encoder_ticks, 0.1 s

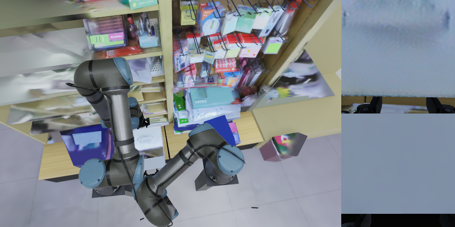R joints 32 -207 -69 -49 32 150, 155 136 262, 96 7 -28, 7 -100 -1, 87. L joints -88 -146 -127 -6 86 176, 391 154 577, -17 -6 -98, -10 99 -4, 60. Camera -154 -39 1804, 47 -2 -88, -9 -100 -2
2416,-309,1262,1493,2413,3752,87,1047,390,598,1985,3030,4056,60

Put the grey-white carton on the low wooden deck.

2389,-313,1276,1508,2389,3721,87,1056,388,608,1985,3041,4063,60
